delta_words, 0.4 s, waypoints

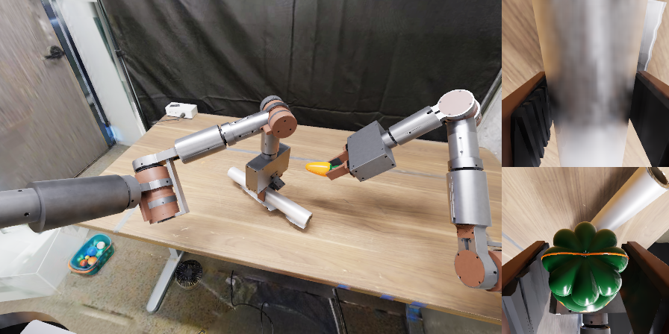R 221 419 486, -65 74 17, -25 0 -97, 36. L 51 539 515, 0 100 0, -67 0 -74, 43. Base. Head 14 40. Camera 592, 0 65 76, 100 0 0

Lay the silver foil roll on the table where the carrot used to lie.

R right 0 tipaway 0 close 4 L left 54 up 54 away 29 ccw 13 tipright 1 close 6 B500500500
